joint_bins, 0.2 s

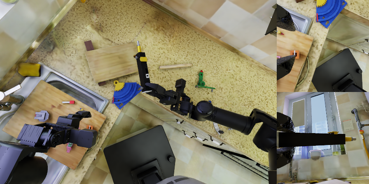R joints -24 -54 62 -98 -139 9 47, 460 -84 200, 62 71 34, 13 33 -93, 32. L joints -75 71 -83 -119 8 15 -70, 393 204 139, -3 -33 -94, -87 48 -14, 58. Camera 363 79 799, 13 -20 -97, -36 -92 14

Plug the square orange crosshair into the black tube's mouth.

141 132 121 118 120 114 126 0 135 127 133 132 124 126 123 164
